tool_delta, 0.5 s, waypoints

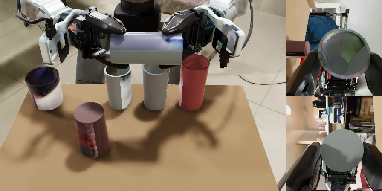R -37 267 426, 77 1 -64, -1 100 0, 49. L 41 268 428, -64 -1 -77, 2 -100 -1, 53. Camera 374, 0 66 76, 100 1 0

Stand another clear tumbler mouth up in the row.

R500498500501500500523 L500500500500500500460
